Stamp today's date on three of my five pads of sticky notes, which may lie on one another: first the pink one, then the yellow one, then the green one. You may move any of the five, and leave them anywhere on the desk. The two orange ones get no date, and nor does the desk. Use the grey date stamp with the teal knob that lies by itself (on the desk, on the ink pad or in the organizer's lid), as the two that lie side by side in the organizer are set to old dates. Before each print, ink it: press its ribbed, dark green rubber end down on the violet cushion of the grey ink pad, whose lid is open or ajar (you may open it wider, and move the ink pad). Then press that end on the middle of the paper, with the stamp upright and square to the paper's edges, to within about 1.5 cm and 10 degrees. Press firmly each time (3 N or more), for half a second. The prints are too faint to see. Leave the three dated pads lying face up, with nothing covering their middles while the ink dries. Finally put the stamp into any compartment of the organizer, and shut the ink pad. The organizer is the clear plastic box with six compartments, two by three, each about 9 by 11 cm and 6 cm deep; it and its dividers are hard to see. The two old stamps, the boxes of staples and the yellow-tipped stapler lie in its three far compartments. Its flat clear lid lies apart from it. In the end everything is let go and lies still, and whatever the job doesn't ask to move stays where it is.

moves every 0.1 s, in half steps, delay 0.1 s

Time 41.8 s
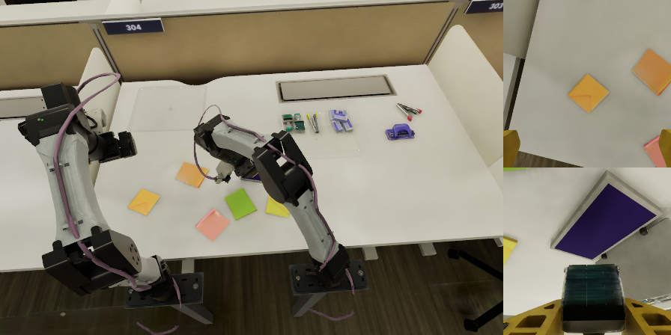C557 R499700380551583522459500591037 L405649354486591538595501532093

R497498506500494496490
R494492503502494498490
R493488505502494498490
R493486505502494498490
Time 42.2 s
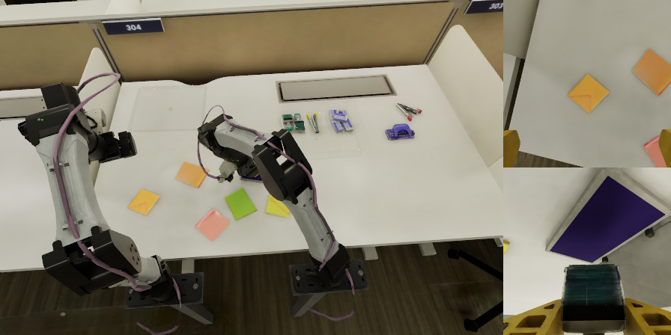C557 R499702380551583522459501591037 L405649354486591538595501532093

R493486505502494498490
R493486505502494498490
R493486505502494498490
R496486503
R496490502
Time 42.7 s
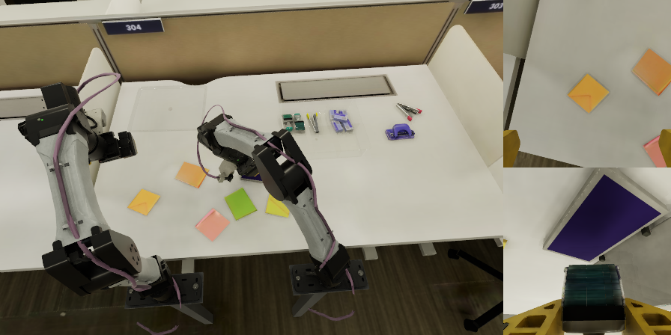C557 R499701381551583524457500590037 L405649354486591538595501532093

R500494498
R502496498
R502496498
R502496498
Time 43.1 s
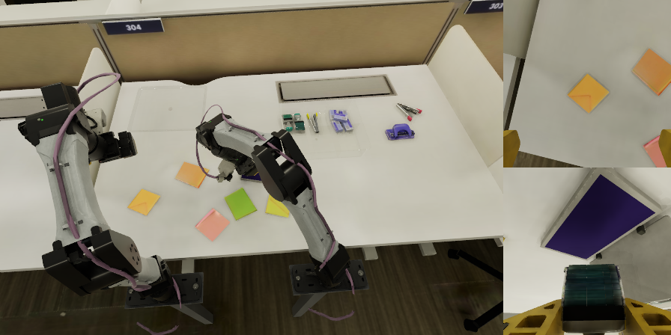C557 R499701381551582524456501590036 L405649354486591538595501532093

hold
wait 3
R496516503504500502490
R493532507505500505490
R493548505503502504490
